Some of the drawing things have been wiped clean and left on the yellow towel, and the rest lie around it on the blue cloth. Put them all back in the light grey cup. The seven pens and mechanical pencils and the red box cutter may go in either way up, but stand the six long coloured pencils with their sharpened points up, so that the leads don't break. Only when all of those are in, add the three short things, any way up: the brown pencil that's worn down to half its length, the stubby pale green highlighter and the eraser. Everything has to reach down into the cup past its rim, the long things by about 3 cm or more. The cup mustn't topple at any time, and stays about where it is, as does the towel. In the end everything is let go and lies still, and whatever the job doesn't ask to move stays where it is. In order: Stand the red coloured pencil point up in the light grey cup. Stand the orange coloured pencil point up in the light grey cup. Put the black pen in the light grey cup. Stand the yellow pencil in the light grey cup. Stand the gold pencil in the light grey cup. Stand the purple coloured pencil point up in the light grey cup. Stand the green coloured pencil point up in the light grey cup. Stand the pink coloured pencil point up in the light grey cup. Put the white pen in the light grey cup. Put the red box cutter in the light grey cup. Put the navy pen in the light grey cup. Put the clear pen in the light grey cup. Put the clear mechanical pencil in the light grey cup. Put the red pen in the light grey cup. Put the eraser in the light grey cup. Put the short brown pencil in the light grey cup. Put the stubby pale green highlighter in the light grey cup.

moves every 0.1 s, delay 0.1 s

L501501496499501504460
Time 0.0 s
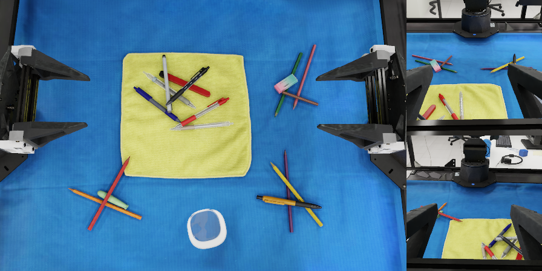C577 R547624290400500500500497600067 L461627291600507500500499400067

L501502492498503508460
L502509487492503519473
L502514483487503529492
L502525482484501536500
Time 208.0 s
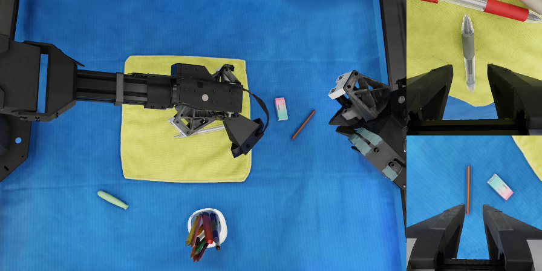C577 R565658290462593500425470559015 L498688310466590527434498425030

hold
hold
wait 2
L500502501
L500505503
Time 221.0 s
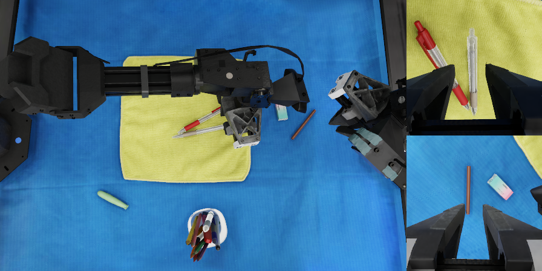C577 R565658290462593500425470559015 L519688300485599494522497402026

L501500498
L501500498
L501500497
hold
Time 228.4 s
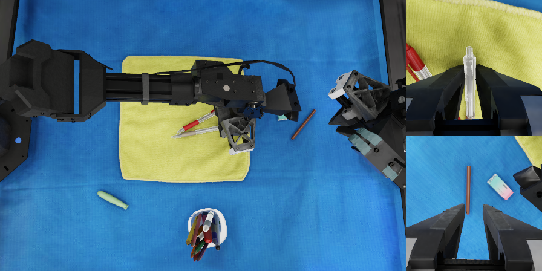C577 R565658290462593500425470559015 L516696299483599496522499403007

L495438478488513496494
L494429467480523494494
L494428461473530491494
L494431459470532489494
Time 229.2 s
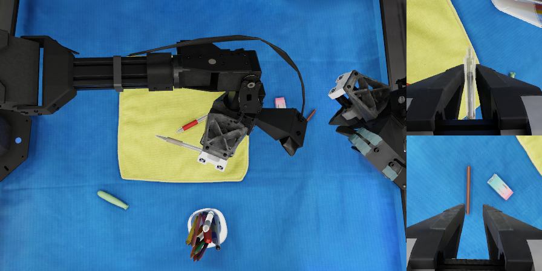C577 R565658290462593500425470559015 L510663273481586452457449426007

L497440458467529473494
L497443457466529471494
L498449458465527468494
L498453458464526465494
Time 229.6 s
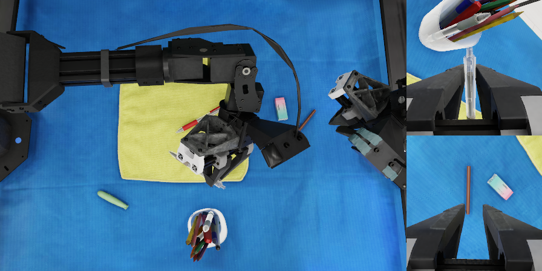C577 R565658290462593500425470559015 L509647259484567427420448470007

L499460462464523462494
L500465464464520461494
L500476468470514468494
L501486470476510475494
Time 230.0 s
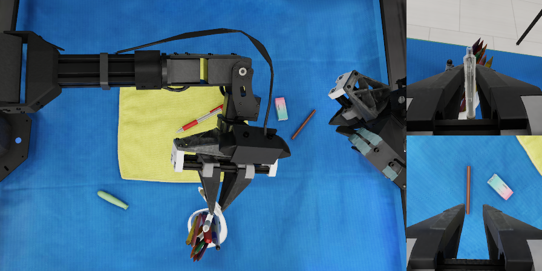C577 R565658290462593500425470559015 L510639248487540410402484508007

L500496479486505486494
L500503486493502494494
L500502493496500498494
L501499496497500498494
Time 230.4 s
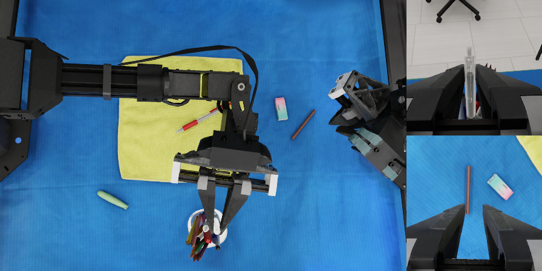C577 R565658290462593500425470559015 L510641243487533406401497513007

L501496497497500498494
L500495497
L500494497
L500493497
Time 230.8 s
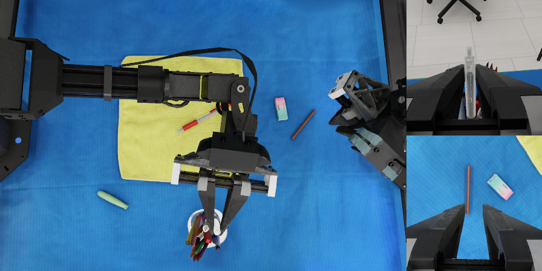C577 R565658290462593500425470559015 L510641243487532406401497513007

L500494497
L500497499
L500497499
L500498499
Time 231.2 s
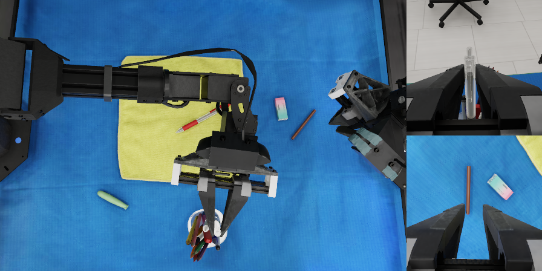C577 R565658290462593500425470559015 L510640242487531406401498513007

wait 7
L500503499
L499506498
L500519499
L501530500
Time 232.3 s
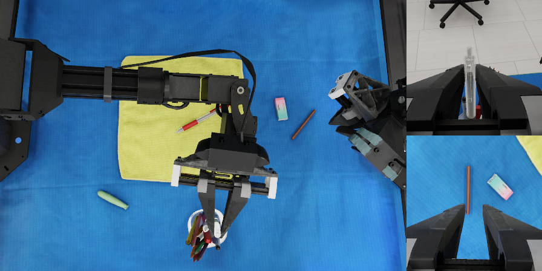C577 R565658290462593500425470559015 L510641242488531406401500513007

L502539501
L503543502501500503494
L502540502501500503494
L501537502
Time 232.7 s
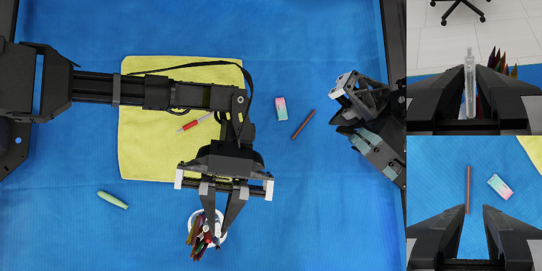C577 R565658290462593500425470559015 L511652242488531406401500513007

L500529502
L499522502
L498515502
L499511502
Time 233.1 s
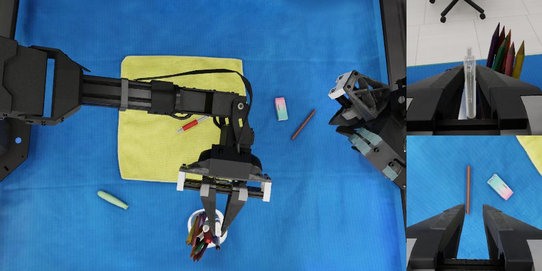C577 R565658290462593500425470559015 L511658242488531406401500513007

L499509502
L499509502
L499509502
L499509502
L499506502
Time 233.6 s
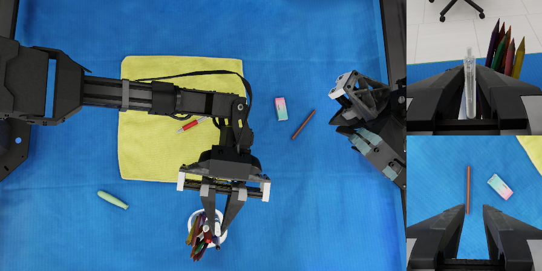C577 R565658290462593500425470559015 L511659242487531406401499513007

L500504501
L500502501
hold
hold
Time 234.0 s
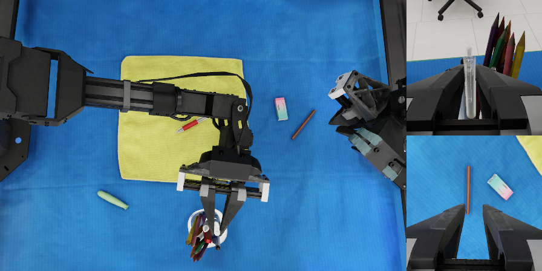C577 R565658290462593500425470559015 L511660242487531406401498513007

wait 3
L500500500500500500514
L500500500500500500511
L500500500500500500508
hold
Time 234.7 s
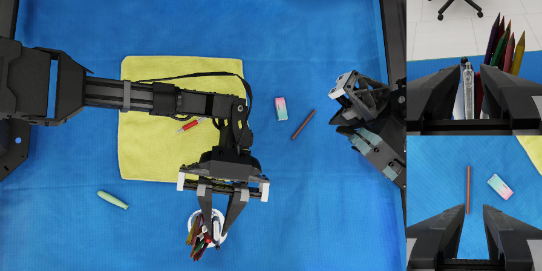C577 R565658290462593500425470559015 L511660242487531406401498513017

hold
hold
L502494505
L504489511
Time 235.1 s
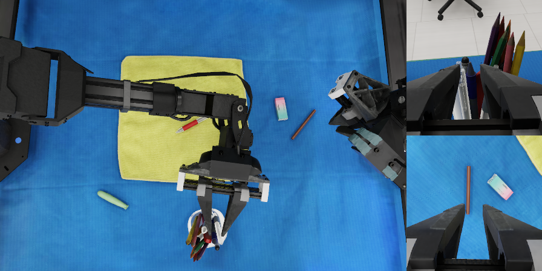C577 R565658290462593500425470559015 L510660242487531406401498514017

L499482525512496505500
L494476538524491509500
L483474543533486509500
L472479542537483509500
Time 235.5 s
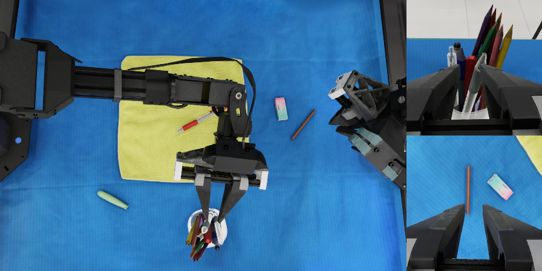C577 R565658290462593500425470559015 L507656251489550414401484504017

R492498501500501500514 L461488539537481506500
R483497501500501499514 L455493538536480504500
R461497504500504494508 L450498537533479500500
R443498507500508488500 L446501535530478498500
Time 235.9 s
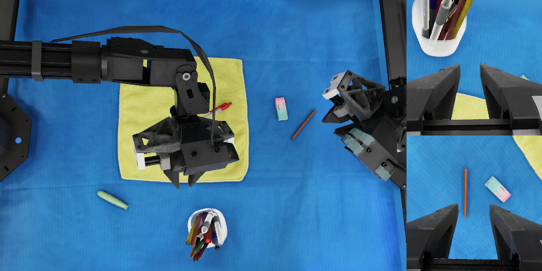C577 R559658290465594500424472559029 L492653265501581441406480471017

R432505509500511484500 L444504532527479495500
R429510510501512483500 L442505532526480493500
R429515511502513484500 L442508533524480491500
R430519510503513484500 L442509533522481489500
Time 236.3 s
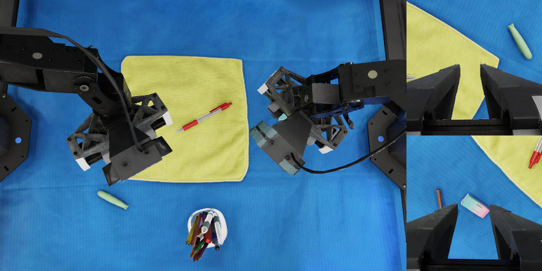C577 R535662293487599504429488570029 L471654276518594472418499443017

R432523510504513484500 L442511532519483488500
R434526509504513484500 L442511532517485488500
R438530509505514484500 L451511527512490491500
R442532509506514484500 L460510522508494495500
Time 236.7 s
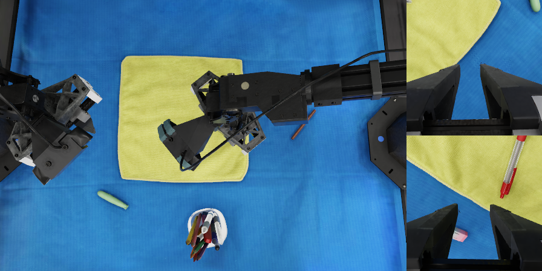C577 R511674295510599509440499580029 L450656285535594495431522431017

R454530508506512487500 L474508516504497498500
R465525507505509491500 L483507513503498500500
R478514505504506496500 L493506509
R486505504502503499500 L499505505
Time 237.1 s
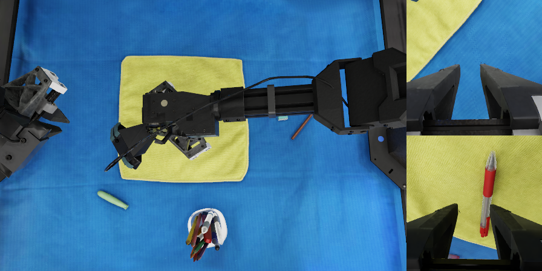C577 R498689297527596512450503586029 L442657289538593498433526430017

R492494503 L502505504
R495489502501501503500 L502504504
R497486502501501503500 L502504503
R498485502501501503500 L503504503
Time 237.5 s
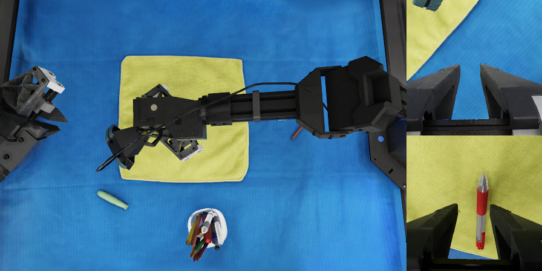C577 R497691297528595512450503587029 L442658289538593499433526431017

R498485502501501503500 L503503503
R498485502501500503500 L502502502
R498486501 L502500501
R498487501
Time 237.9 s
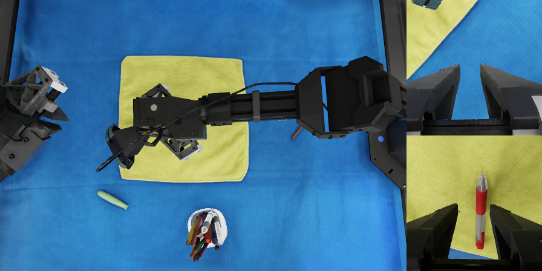C577 R497690297527595513450502587029 L442659290536593500433526431017

R499489500
R499494500
R500498500
hold
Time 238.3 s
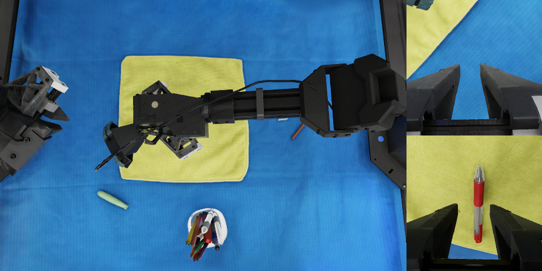C577 R496687297525596513450501587029 L442659290536593500433526430017

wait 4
R500501501
R501502502
R503505504
R505508507
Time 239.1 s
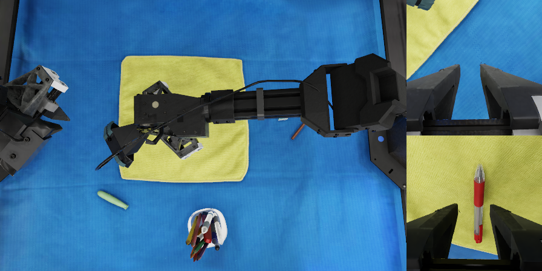C577 R497688298525596513450501587029 L442659290536593500433526430017

R506512507
R505515506
R503514504
R502513502
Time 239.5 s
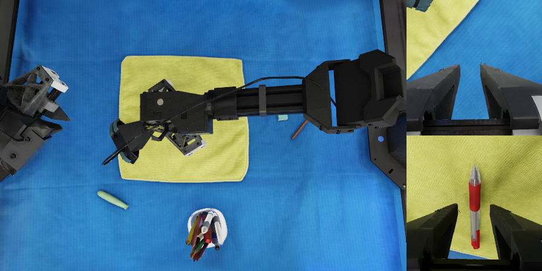C577 R499693300525596513451501587029 L442659290536593500433526430017

R501509501
R501507500
R501506500
R501505500
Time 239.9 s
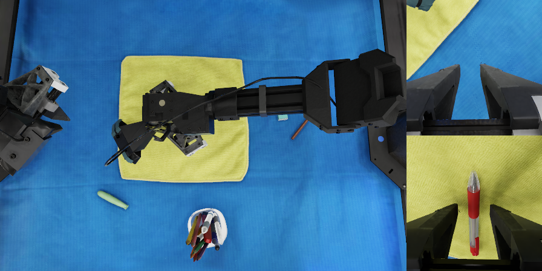C577 R499694300525596513451501587029 L443659290536593500433526430017

R501505500
R501504500
R501504500
R501504500
R501504500
R501504500
R501503500
R501503500
R501503500
R501503500
R500503500
R501503500
hold
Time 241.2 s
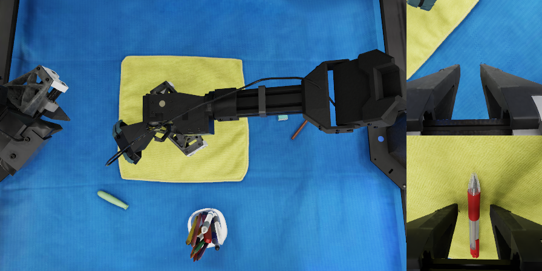C577 R499695300525596513450501587029 L443659290536593500433526430017

hold
hold
R500499500500500500483
R499500500500500500483
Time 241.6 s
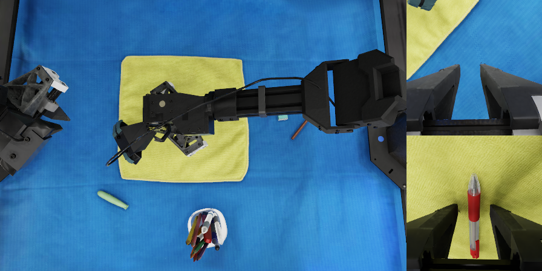C577 R499695300525596513450501587022 L443659290536593500433526430017

R500502500500500500490
R500505500
R499504500
R500503500
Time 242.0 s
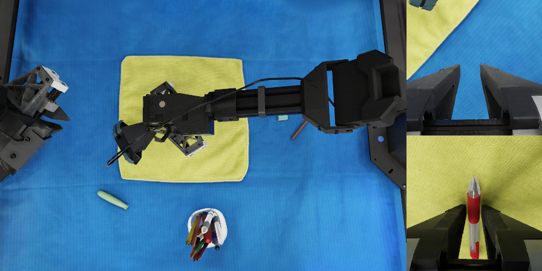C577 R499696300525596513450501587013 L443659290536593500433526430017

R500502500
R501502500
R501502500
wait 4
R500501500500500500487
R500501500500500500487
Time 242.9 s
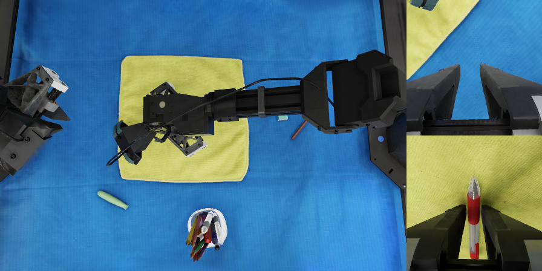C577 R499696300525596513450501587008 L443659290536593500433526430017

R500501500500500500492
R500501500500500500492
R500501500500500500492
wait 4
R500495500
R500488499
R501472496499499500492
R500455492497499501492
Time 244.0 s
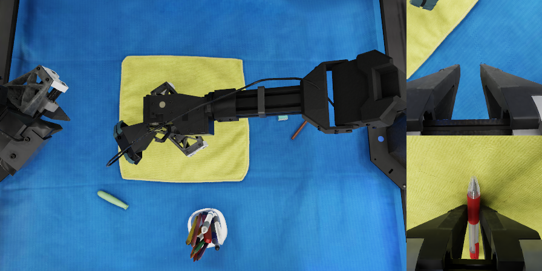C577 R500696300527595513450502587008 L443659290536593500433526430017

R499437483486493506492
R496424474476489511492
R497423468469486516492
R501428466466486517492
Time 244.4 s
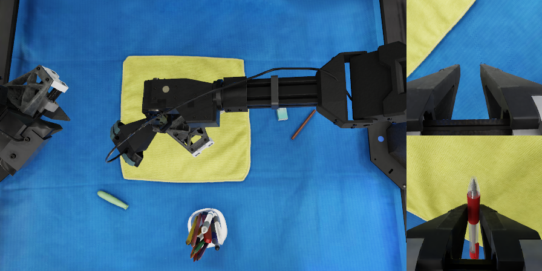C577 R500678292521597493440519578008 L443659290536593500433526430017

R502432460466488520492
R503436456466489522492
R503438451467491525492
R504441448468493526492
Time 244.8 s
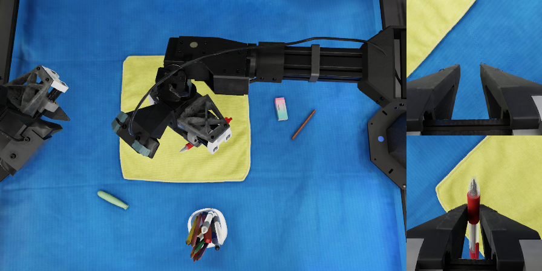C577 R502659279503590456425531558008 L443659290536593500433526430017

R504445447470496529492
R504449445471499531492
R503457445473504533492
R503462446474508534492
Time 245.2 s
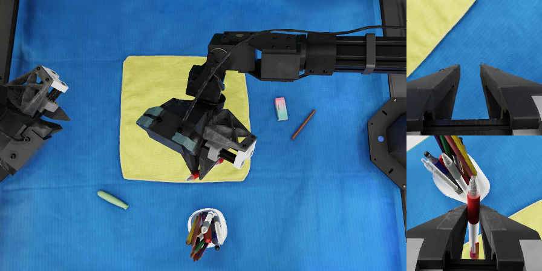C577 R503645263476566429414520547008 L443659290536593500433526430017

R502478450480509526492
R501490456486509519492
R500500471492505510492
R500502482495502505492
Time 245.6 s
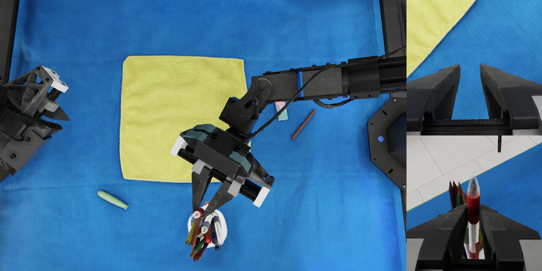C577 R503644248455545423415507553008 L443659290536593500433526430017

R499498491497501502492
R499496495
R500495496
R501495495
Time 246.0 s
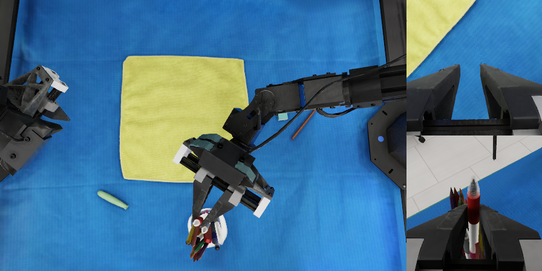C577 R503644248453544423416506554008 L443659290536593500433526430017

R501495494
R500495495
R500496495
R500496497
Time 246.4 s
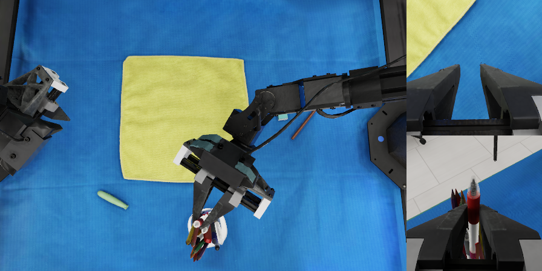C577 R503644247454543423416507554008 L443659290536593500433526430017

R500496498
R499497500
hold
hold
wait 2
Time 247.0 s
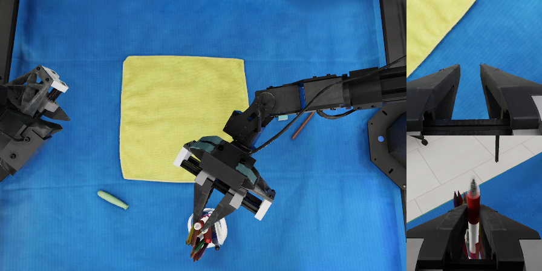C577 R503644246454543422416507554008 L443659290536593500433526430017

hold
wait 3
R500504500
R499509499
R499521499
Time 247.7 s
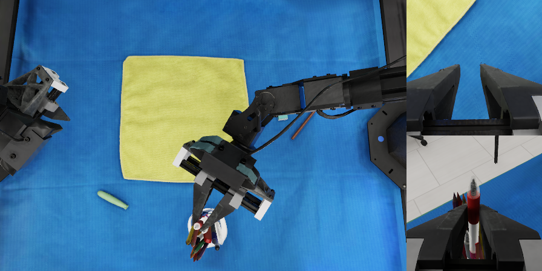C577 R503643246453542422416505553008 L443659290536593500433526430017

R499534500
R500545501500500497492
R500546501499500496492
R501542502499501496492
